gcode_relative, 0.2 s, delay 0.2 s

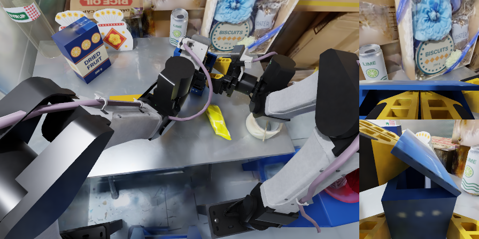R 401 -197 111, 60 80 -9, 80 -60 -4, 47. L 416 -153 160, 83 -55 -11, -55 -83 1, 0. Camera 59 -8 551, 40 -15 -91, -16 -98 9

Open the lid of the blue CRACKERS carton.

T1 G91 G1 X0.2 Y-1.4 Z-0.6 A0.1 B0.1 C-0.5 S36.5
T2 G91 G1 X-1.9 Y1.4 Z4.0 A0.1 B0.0 C-0.3 S0.0
